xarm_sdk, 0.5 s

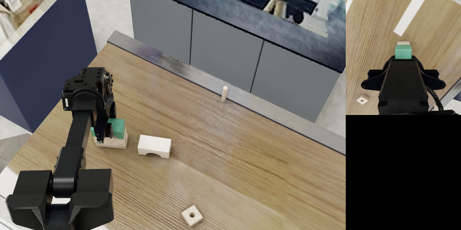R 320 181 68, 2 2 -100, 92 38 2, 29. Camera 7 -125 841, 44 24 -87, 47 -88 0
arm.set_servo_cartesian([320.0, 180.9, 68.1, 178.7, -0.5, 112.5])
arm.set_gripper_position(435)

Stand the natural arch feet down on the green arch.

arm.set_servo_cartesian([325.1, 162.3, 86.0, 178.9, -0.6, 111.0])
arm.set_gripper_position(849)
